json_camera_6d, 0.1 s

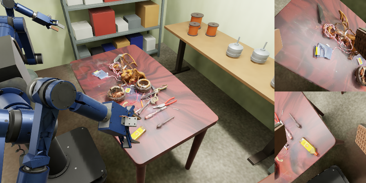R 2 136 641, 50 39 77, -7 91 -42, 75. L -544 -447 1310, 63 22 74, 76 1 -65, 75. Camera 918, 0 -75 -66
{"right": {"position": [0.002, 0.136, 0.641], "rotation": [0.865, -0.157, -0.477, -0.067, 0.905, -0.419], "gripper": 0.075}, "left": {"position": [-0.544, -0.447, 1.310], "rotation": [0.151, -0.976, 0.159, 0.758, 0.011, -0.652], "gripper": 0.075}}

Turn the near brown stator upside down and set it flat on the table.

{"right": {"position": [0.002, 0.136, 0.641], "rotation": [0.865, -0.157, -0.477, -0.067, 0.905, -0.419], "gripper": 0.075}, "left": {"position": [-0.544, -0.448, 1.310], "rotation": [0.151, -0.976, 0.159, 0.758, 0.011, -0.652], "gripper": 0.075}}
